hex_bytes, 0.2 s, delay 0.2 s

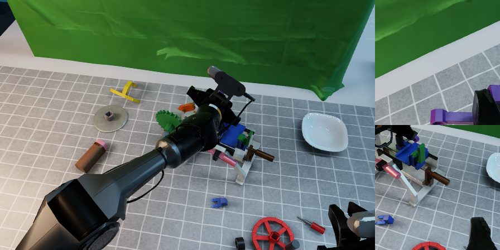R 247 422 130, -2 52 85, 99 -9 8, 21. L 82 543 474, 25 51 82, 83 32 -45, 15. Camera 661, 0 82 58, 100 0 0

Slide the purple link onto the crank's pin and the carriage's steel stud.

800800800800800800CB8800800800800800800FFF
